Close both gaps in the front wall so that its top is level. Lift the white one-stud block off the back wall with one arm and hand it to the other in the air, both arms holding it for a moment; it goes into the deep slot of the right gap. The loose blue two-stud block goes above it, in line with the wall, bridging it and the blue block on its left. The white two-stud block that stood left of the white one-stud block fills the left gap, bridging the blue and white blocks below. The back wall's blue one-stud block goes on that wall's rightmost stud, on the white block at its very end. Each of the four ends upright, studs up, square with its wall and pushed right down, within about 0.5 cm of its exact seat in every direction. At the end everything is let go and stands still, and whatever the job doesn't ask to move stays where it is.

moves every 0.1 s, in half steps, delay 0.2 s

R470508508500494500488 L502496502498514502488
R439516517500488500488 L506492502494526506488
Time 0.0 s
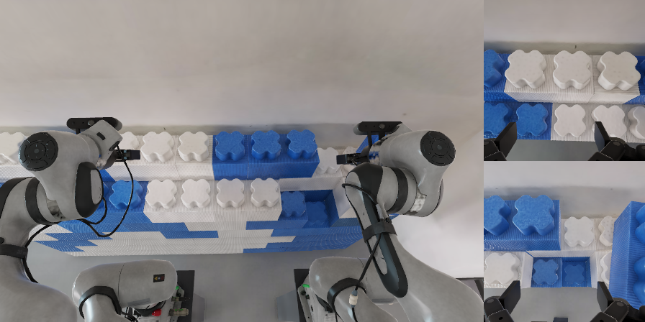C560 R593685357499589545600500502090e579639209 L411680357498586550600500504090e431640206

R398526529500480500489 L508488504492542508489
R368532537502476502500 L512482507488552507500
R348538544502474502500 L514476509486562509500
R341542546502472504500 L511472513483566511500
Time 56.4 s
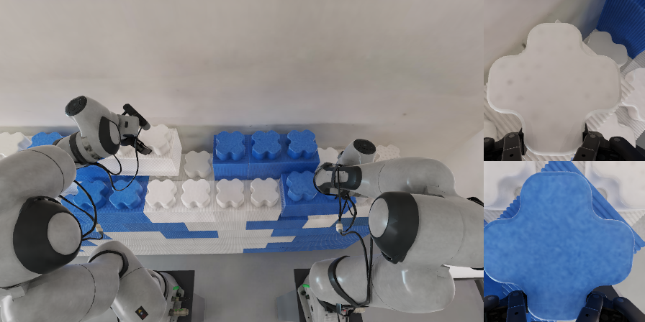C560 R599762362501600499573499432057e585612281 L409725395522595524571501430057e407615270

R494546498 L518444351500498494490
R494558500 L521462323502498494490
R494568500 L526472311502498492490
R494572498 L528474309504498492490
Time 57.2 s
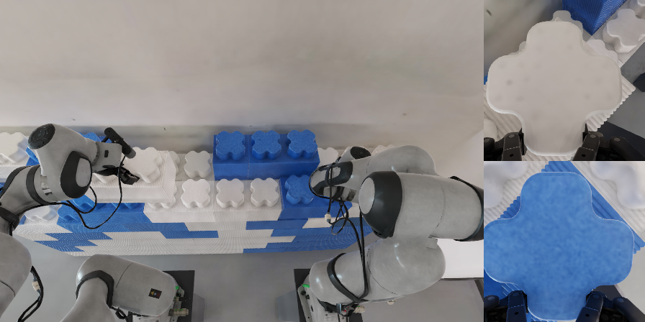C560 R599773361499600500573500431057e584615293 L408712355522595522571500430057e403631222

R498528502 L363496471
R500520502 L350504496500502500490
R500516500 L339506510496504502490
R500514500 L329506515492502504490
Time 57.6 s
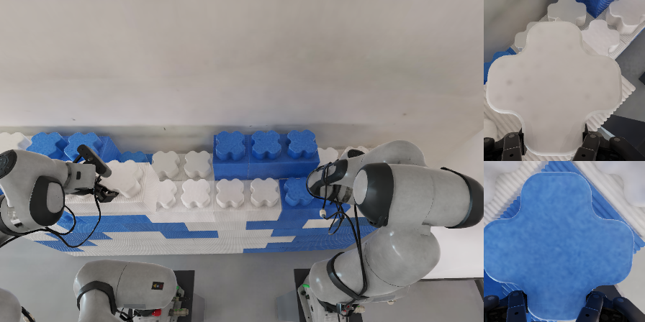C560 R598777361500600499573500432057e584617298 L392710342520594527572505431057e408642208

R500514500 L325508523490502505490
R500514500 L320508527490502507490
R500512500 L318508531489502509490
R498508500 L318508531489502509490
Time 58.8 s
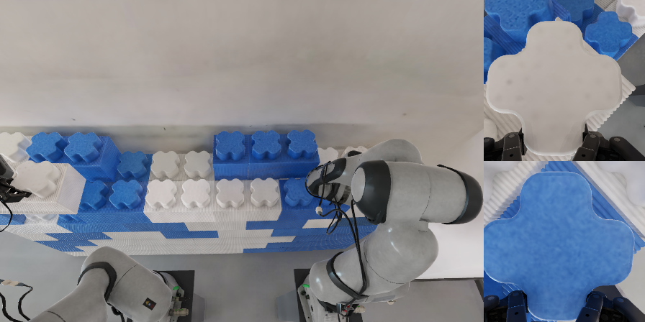C560 R598779361499600500573501432057e584617300 L315717346514595527572509431057e384633237

L425528558496502504490
L451510548
L470496537
L481484525
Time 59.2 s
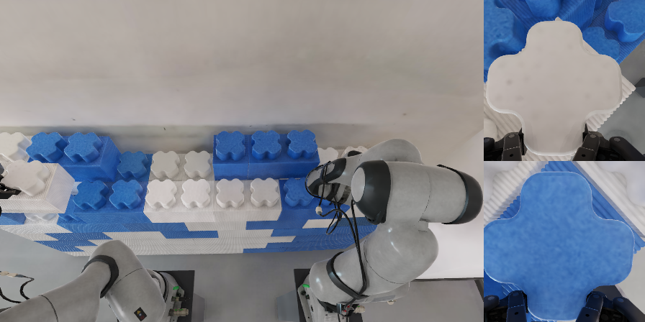C560 R598779361499600500573501432057e584617300 L302724351512597523572508431057e374636247

L483480517
L485480515
L487480515
L491482516
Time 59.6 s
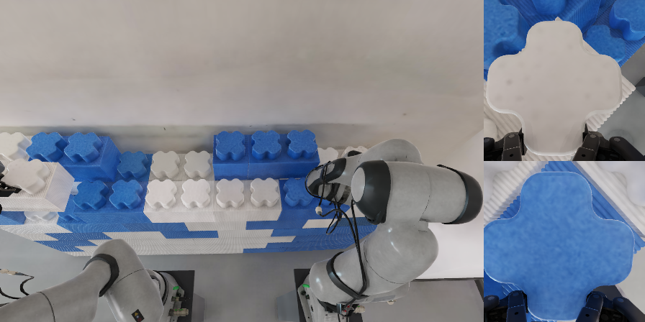C560 R598779361499600500573501432057e584617300 L300725353512597523572508431057e372637249

L497488514
L502494508
L504498504
hold
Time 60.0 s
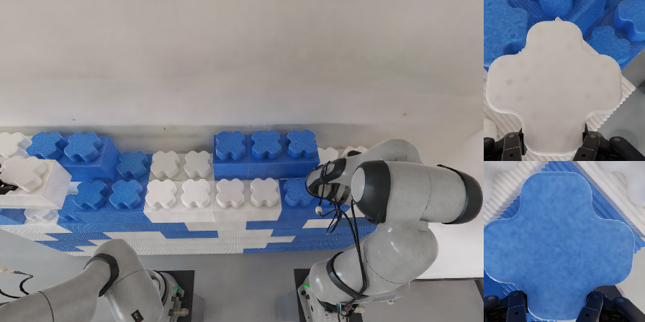C560 R598779362499600500573501432057e584617300 L298723354511596525572510431057e371638250

hold
hold
hold
hold
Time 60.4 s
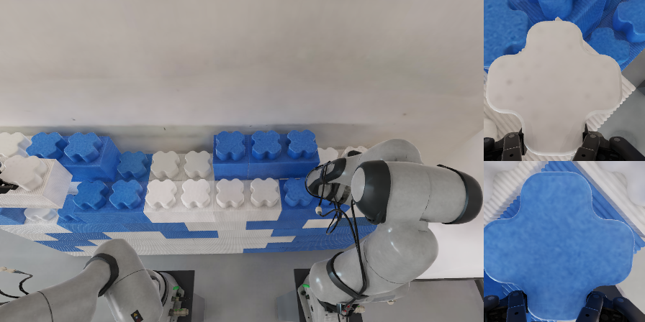C560 R598779362499600500573501432057e584617300 L299723355512596525571509430057e371638250

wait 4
R502502500500500500521 L500518500498500502490
R502502500500500500521 L498538502496500504490
R502478500500500500521 L500558506496498504490
R502454500500500500516 L501574512496498506490
R502422496 L501574516
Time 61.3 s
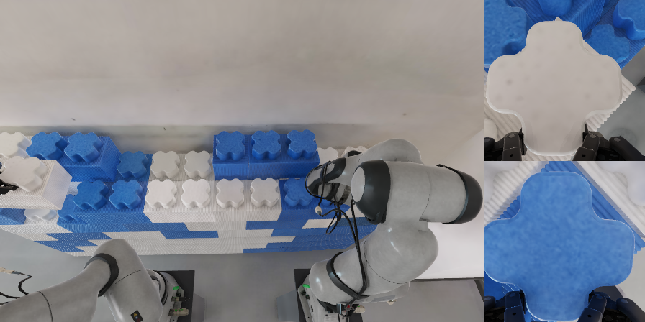C560 R598779362499600500573501432068e584617300 L298724354510597523571509430057e370639250

R501394490 L501568514
R485358475 L499558510
R472332465 L498552506
R460316452 L496546504
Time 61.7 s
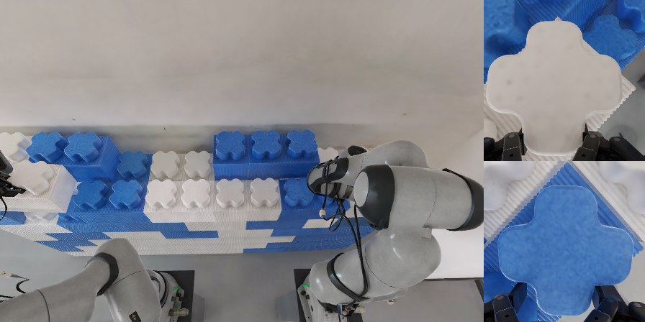C560 R598775364499600500574500433078e584616297 L299732355509597521571508430057e368641251

R453310440 L498540504
R447314433502504496500 L502536504
R450322429502504494500 L504532504
R441336439505504488500 L512530505
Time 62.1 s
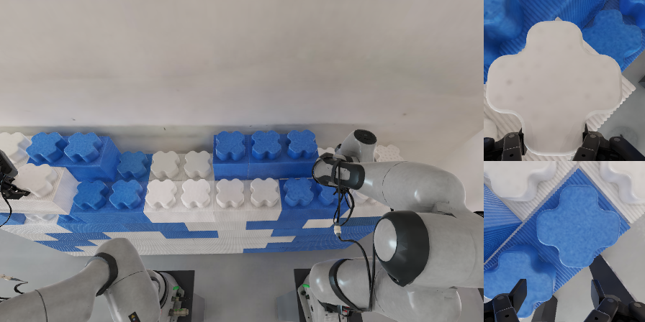C560 R590749363496600499574502433078e585612269 L299739355509597521571508430057e366643251

R432348450507504486500 L518528503
R409374475509506482500 L520528503
R390398494511508483500 L520530501
R375432514513508481500 L512532497
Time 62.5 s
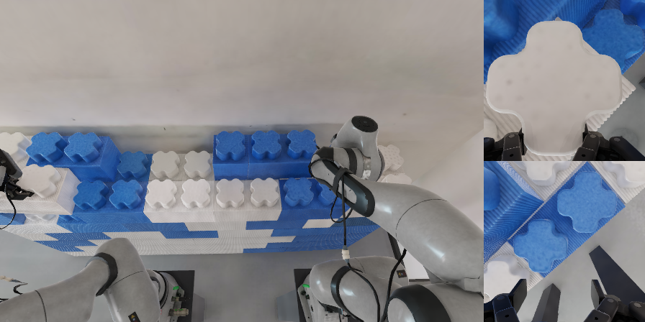C560 R577726358497600501575503434078e585615246 L300742356510597521571509430057e366644251

R368458527513508481500 L508538494
R368474537513510481500 L506540494500498500490
R367482551513510481500 L506542494
R367486561513510481500 L502542498502498496490
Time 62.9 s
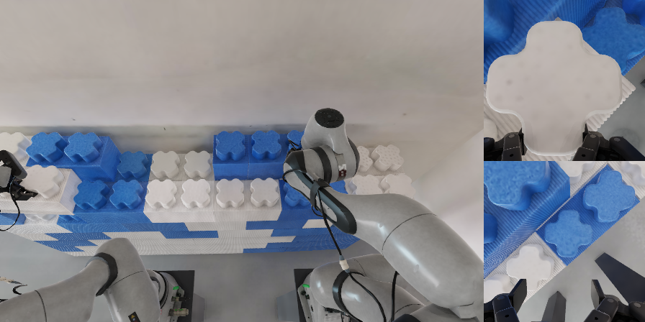C560 R555715360505599509575502434078e583616242 L301744356508597521571509430057e365644251

R366484569513510481500 L498542502502500492490
R372482576515510479500 L494538504503500490490
R376480580517510477500 L490536505503500486490
R377484586519510477500 L486532505501502484490
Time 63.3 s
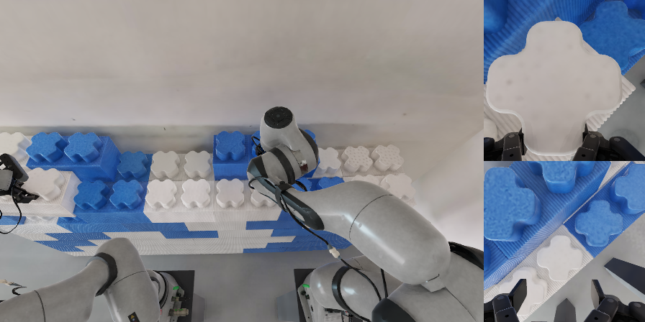C560 R530713365511598515575502434078e577614253 L301748355509597521572508431057e364646251

R381488590517510477500 L484530505501502484490
R387506592515510481500 L480528505503502484490
R389520598511510483500 L478528507503502484490
R401538603509510486500 L482518505505502486490
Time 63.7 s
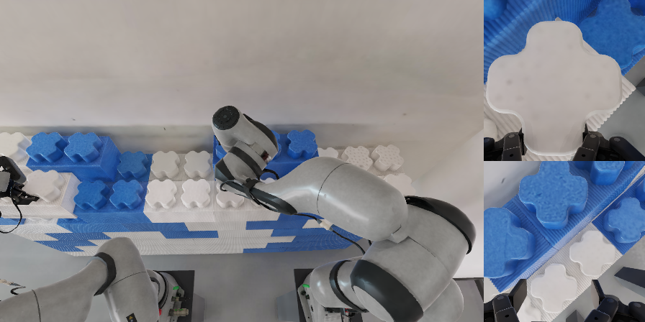C560 R505713373518595524575502434078e569613272 L299752355515597521572504431057e361651252

R408552605507512488500 L488510507505502490490
R429550596507512490500 L494500508504502494490
R446542585507512490500 L498496506
R479514567509510490500 L500494504
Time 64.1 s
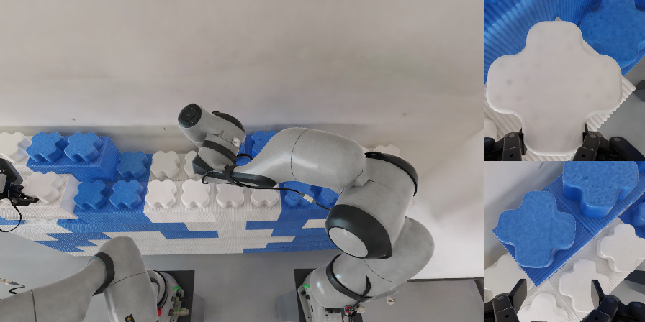C560 R486721383521595525575501434078e562618296 L296756355519596521572501431057e357656253

R507488552513510489500 L500492502
R528470541515510489500 L500494500
R538460536517510489500 L500496496
R542460532517508489500 L500496494
